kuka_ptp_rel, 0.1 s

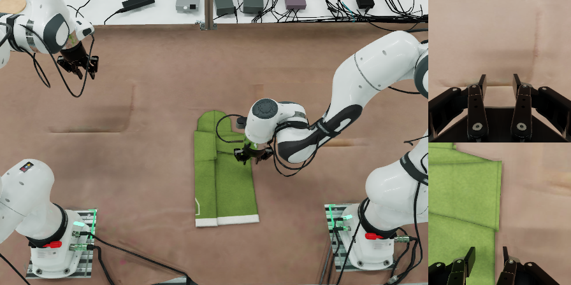R joints -12 28 64 -144 -48 147 91, 232 -142 42, 0 1 -100, 2 -100 -1, 43. L joints 57 0 -64 -129 -1 127 -6, 514 453 211, -1 0 -100, -3 -100 0, 42. Camera -233 20 1125, 45 -2 -89, -3 -100 1

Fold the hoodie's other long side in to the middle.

R: PTP_REL {A1 0.51, A2 0.26, A3 -0.57, A4 0.16, A5 -0.34, A6 0.16, A7 0.31}
R: GRIP(42.8)
L: GRIP(42.1)
